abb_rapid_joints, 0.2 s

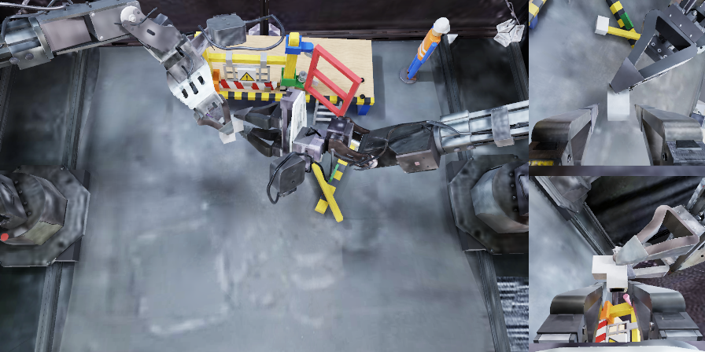R joints -7 6 34 27 -32 -83, 109 49 202, 33 92 -21, 49 2 87, 21. L joints 30 -3 16 -32 61 12, 108 77 211, -25 -49 -83, -80 -37 46, 37. Camera -177 20 787, 31 -1 -95, -3 -100 0
T_ROB_R: MoveAbsJ [-7.0,6.5,34.1,26.5,-31.7,-83.5], vmax, fine, tool0;
T_ROB_R: g_MoveTo 21.1;
T_ROB_L: MoveAbsJ [30.4,-3.2,16.4,-32.3,60.6,11.7], vmax, fine, tool0;
T_ROB_L: g_MoveTo 36.6;

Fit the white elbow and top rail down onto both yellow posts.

T_ROB_R: g_MoveTo 0.0;
T_ROB_L: MoveAbsJ [30.1,-2.7,16.5,-32.3,60.4,11.5], vmax, fine, tool0;
T_ROB_L: g_MoveTo 37.8;
